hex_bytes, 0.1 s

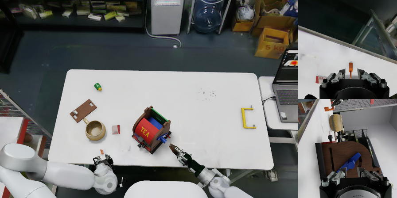R 89 1233 371, -73 0 68, 7 -99 8, 27. L -263 1288 335, -24 79 56, -92 0 -39, 31. Camera 1338, -2 89 46, 100 2 0

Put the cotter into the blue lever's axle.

800800800800800800B198057F786C815800815A71
